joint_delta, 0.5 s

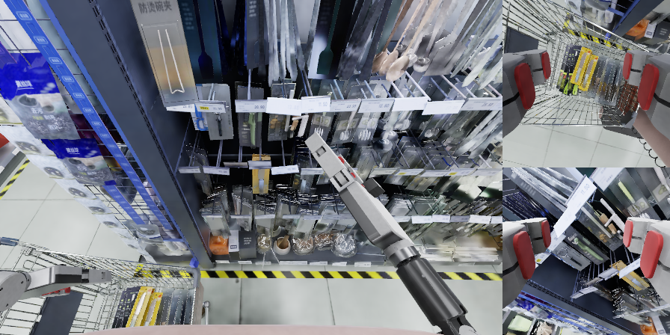R joints -122 84 -154 124 -96 -43 -65, 494 -173 1387, 96 26 -9, 11 -64 -76, 106. L joints -66 -80 90 -126 -4 87 -22, 283 553 1000, 24 7 -97, 25 -97 0, 106. Torso joints 412. Base. Camera 80 1 1827, 64 2 -77, 1 -100 -2

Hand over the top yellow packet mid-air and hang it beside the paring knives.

T496 B503502496
